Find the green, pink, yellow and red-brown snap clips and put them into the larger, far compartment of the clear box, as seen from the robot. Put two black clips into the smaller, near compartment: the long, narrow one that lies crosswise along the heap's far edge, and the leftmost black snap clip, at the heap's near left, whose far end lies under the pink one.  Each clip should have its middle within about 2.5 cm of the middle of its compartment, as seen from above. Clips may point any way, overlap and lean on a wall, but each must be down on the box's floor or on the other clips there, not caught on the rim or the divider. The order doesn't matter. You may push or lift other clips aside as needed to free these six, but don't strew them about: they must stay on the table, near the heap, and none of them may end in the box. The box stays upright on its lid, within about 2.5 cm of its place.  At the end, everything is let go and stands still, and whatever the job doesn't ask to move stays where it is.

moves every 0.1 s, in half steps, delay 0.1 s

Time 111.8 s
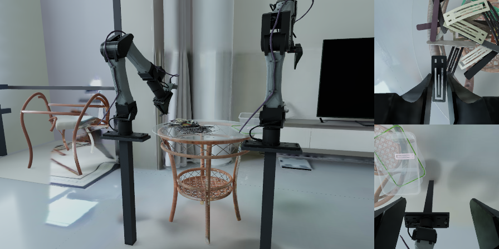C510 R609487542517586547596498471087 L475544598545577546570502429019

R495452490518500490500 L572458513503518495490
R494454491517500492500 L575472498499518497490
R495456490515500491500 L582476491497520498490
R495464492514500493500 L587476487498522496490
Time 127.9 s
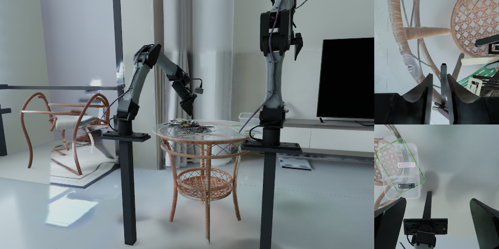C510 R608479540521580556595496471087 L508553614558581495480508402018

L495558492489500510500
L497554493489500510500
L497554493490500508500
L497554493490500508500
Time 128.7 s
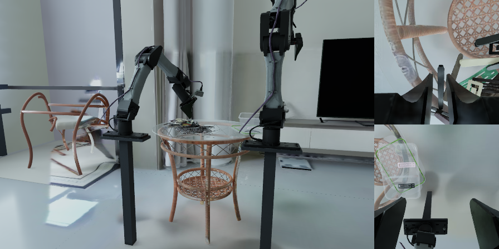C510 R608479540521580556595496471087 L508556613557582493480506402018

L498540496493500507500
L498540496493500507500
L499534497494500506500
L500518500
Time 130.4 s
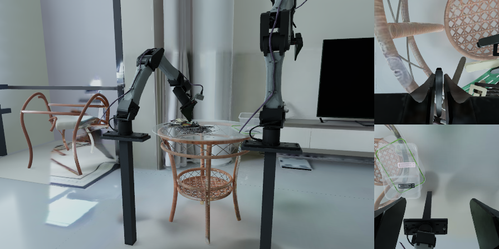C510 R608479540521580556595496471087 L507561613555583491480502402009

L498502499500500500495
L498502499500500500495
L498502499500500500495
L504500498500500500505
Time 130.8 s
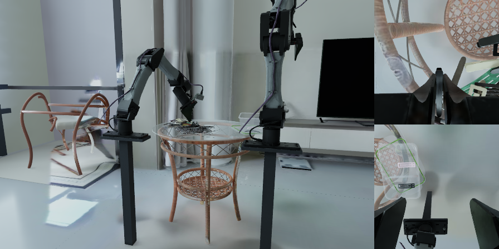C510 R608479540521580556595496471087 L507561613555583491480502402008

L509496497
L519484496503500499500
L528470497505498496500
L538442496512498493500
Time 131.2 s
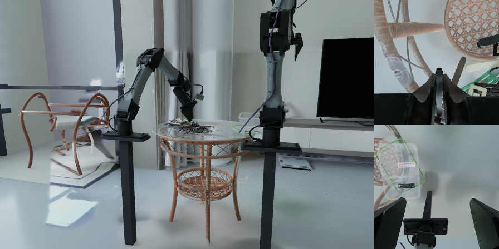C510 R608479540521580556595496471087 L508561613554583491481502402009

L545414496518500488500
L541404503520500484500
L534394510523498484500
L525410516520498484500
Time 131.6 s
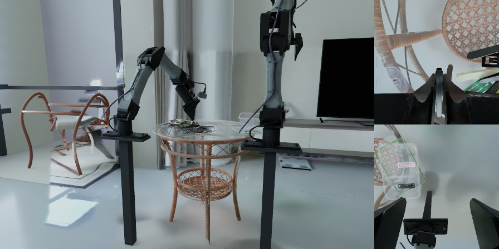C510 R608479540521580556595496471087 L512556610555583492480504402009

L521432516518498488500
L517446514514500490500
L517448514514500490500
L517448514514500490500
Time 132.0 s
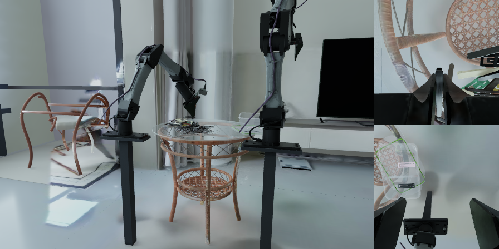C510 R608479540521580556595496471087 L512553610556583494481506402009

L518448512514500490500
L517452511513500492500
L514462511510500492500
L508480510506500494500
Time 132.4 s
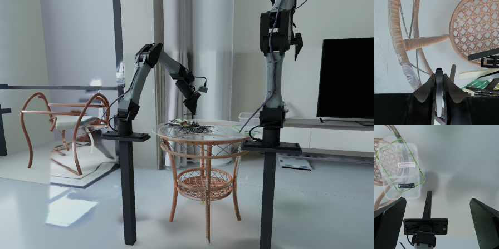C510 R608479540521580556595496471087 L514547611559581498481512403009

L501496506
L498506499
L497506498
L497506498
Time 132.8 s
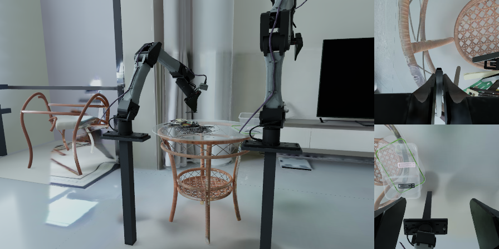C510 R608479540521580556595496471087 L515546612560580499481513403009

L497506498
L497506498
L497506498
L497506498
L499506497
L499506497
L509498494
L518490490501502498500
L544472481504502498500
L567454470508504495500
L583444461512504493500
L584442459512502493500
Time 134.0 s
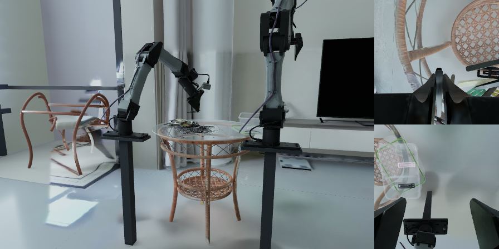C510 R608479540521580556595496471087 L523544607561579498478514403009

L571448465510498492500
L568450468510496492500
L568454465510496492500
L573452461510496492500
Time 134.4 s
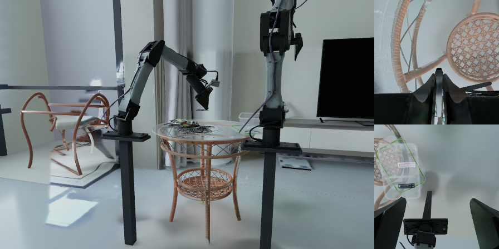C510 R608479540521580556595496471087 L533541598562579497476515404009

L577452459508496491500
L577452459509496489500
L575456461508496491500
L574462460507496493500
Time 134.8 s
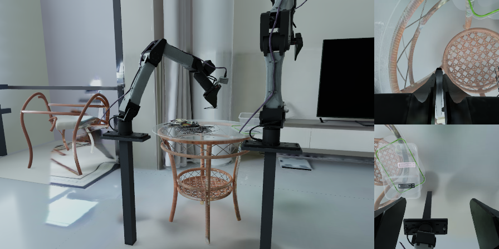C510 R608479540521580556595496471087 L544536589564577497475517405009

L577466459507496493500
L577480459506496494500
L575494458504496498500
L578504457
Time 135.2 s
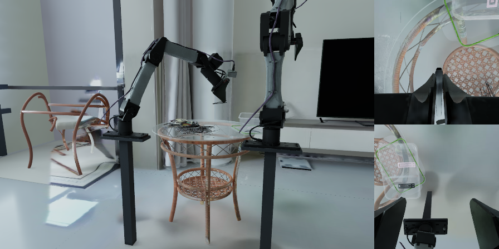C510 R608479540521580556595496471087 L555528579568573498474522406009

L575510458502494501500
L569514452501494503500
L563518448501494503500
L561520446500496504500
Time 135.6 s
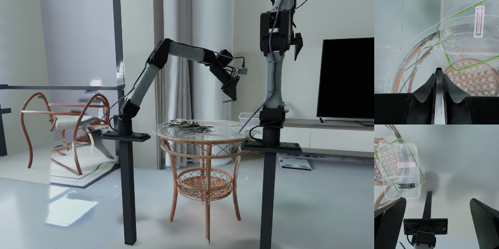C510 R608479540521580556595496471087 L567525570571570498474523406009

L557528442498496506500
L554532439497496505500
L547538435496494507500
L543540430496494507500
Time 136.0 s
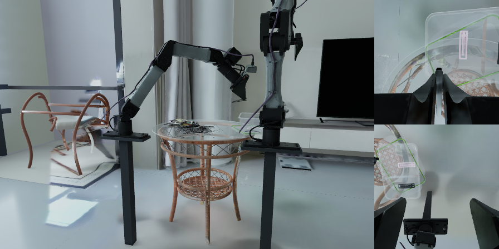C510 R608479540521580556595496471087 L576525558572569496473522406009

L543538430498494506500
L543536430500494504500
L543538430500494504500
L541542429497494505500
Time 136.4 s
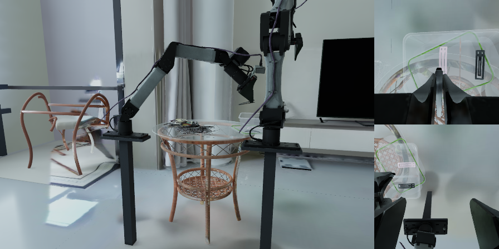C510 R608479540521580556595496471087 L582526545572569493472521406009

L534544444498494506500
L526562460499494509500
L519578474501492513500
L513598492501492517500
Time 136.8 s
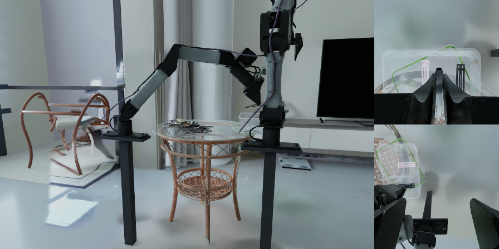C510 R608479540521580556595496471087 L586530535571570491471518406009

L512606500502494518500
L508586505502494516500
L508576505503496514500
L507564504502496511500
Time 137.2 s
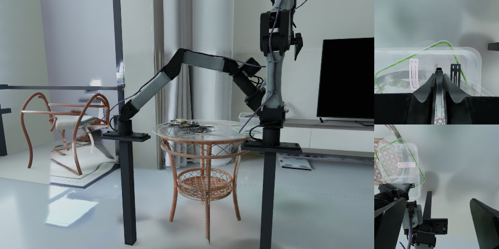C510 R608479540521580556595496471087 L586541535566575491471515406009

L504562505503496509500
L501566506504496512500
L501568506504496512500
L500572504504496512500
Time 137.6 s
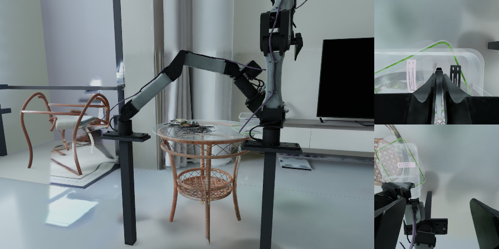C510 R608479540521580556595496471087 L586545535564576491470514406009

L500562504504496512500
L500554504503496509500
L500556504503496509500
L500558504503496509500
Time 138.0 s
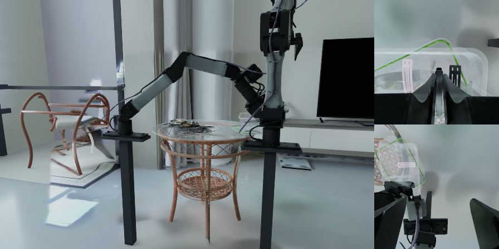C510 R608479540521580556595496471087 L586547535563577491470514405009

L500560504504496512500
L500562504504496512500
L500556504503498509500
L498544503505498508500
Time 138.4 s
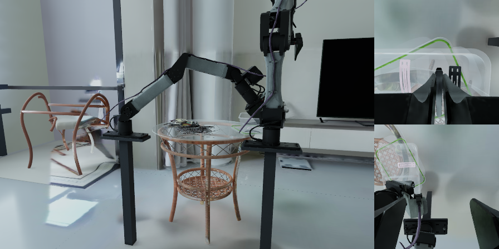C510 R608479540521580556595496471087 L586551535561578491470513405009

L500536504505498508500
L500536504505498508500
L500536504505498508500
L500536504505498508500
L498534503503498507500
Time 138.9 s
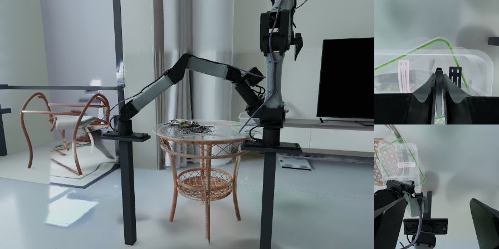C510 R608479540521580556595496471087 L586552535561579492471513405009

L497524501504498505500
L498510499
hold
hold
